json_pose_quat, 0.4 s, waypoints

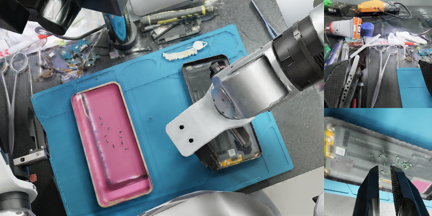R 172 -140 18, 0 1 -100, 99 13 0, 12. L 292 135 84, 92 -17 -36, -17 -99 3, 82. Camera 97 -2 745, 17 -9 -98, -46 -89 0
{"right": {"position": [0.172, -0.140, 0.018], "rotation": [0.000, -0.660, -0.752, -0.003], "gripper": 0.012}, "left": {"position": [0.292, 0.135, 0.084], "rotation": [0.062, 0.821, -0.060, 0.564], "gripper": 0.082}}

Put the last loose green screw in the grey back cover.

{"right": {"position": [0.198, -0.092, 0.035], "rotation": [0.000, -0.659, -0.752, -0.001], "gripper": 0.011}, "left": {"position": [0.292, 0.134, 0.084]}}
